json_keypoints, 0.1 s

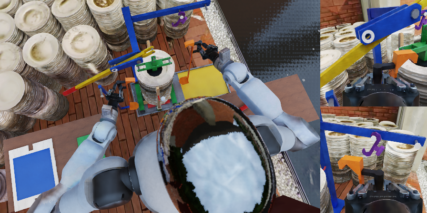R 531 -309 600, 88 17 -45, 23 -97 8, 21. L 443 175 573, 87 -34 -37, -41 -91 -12, 21. Camera 50 58 1474, 22 -6 -97, -28 -96 0
{"right": {"points": [425.8, -329.2, 654.4, 526.2, -288.9, 598.4, 535.7, -329.0, 601.8]}, "left": {"points": [339.1, 215.2, 617.9, 434.6, 156.2, 570.9, 451.4, 193.5, 576.0]}}

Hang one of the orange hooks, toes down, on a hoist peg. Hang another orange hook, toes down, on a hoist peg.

{"right": {"points": [438.6, -347.8, 660.2, 542.1, -317.7, 606.5, 546.5, -337.1, 607.9]}, "left": {"points": [324.4, 227.8, 615.6, 423.5, 175.9, 571.0, 431.9, 193.9, 573.1]}}
